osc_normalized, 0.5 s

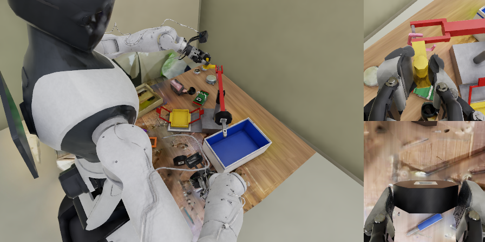R 223 -296 96, 1 58 -82, 100 -5 -3, 79. L 623 125 284, 59 -67 -45, -74 -68 4, 16. Camera -6 -477 919, 35 47 -81, 80 -60 0

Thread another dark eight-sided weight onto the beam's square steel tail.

[0.383, -0.047, 0.617, -0.040, 0.017, -0.563, 0.36, 0.000, 0.000, 0.000, 0.000, 0.000, 0.000, 0.81]
